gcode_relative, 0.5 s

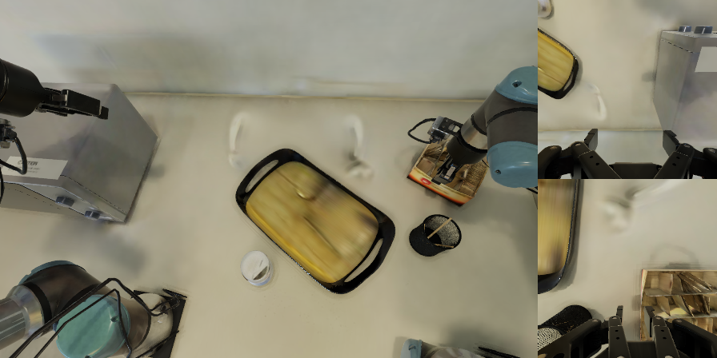R 480 -334 121, 0 0 -100, 88 -48 0, 32. L 373 450 418, 45 -1 -89, 1 100 -1, 87. Camera 87 1 781, 44 16 -88, 16 -98 -10

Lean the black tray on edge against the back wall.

T1 G91 G1 X0.0 Y127.3 Z-6.7 A0.0 B0.0 C-2.7 S32.1
T2 G91 G1 X0.0 Y0.0 Z0.0 A0.0 B0.0 C0.0 S87.6
